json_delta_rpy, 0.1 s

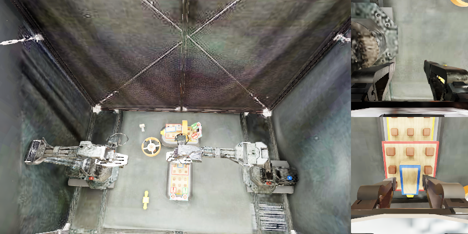R 39 1 133, -1 -2 -100, 2 100 -2, 45. L -2 331 198, 0 -1 -100, 0 -100 1, 48. Camera -219 19 1228, 44 2 -90, 3 -100 0

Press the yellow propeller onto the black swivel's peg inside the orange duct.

{"right": {"position": {"x": -0.7, "y": -2.5, "z": 9.7}, "rotation": {"roll": -0.1, "pitch": 0.0, "yaw": 0.0}, "grip": 0.87}, "left": {"position": {"x": -4.1, "y": -7.7, "z": -3.8}, "rotation": {"roll": 0.1, "pitch": 0.2, "yaw": -0.6}, "grip": 0.99}}
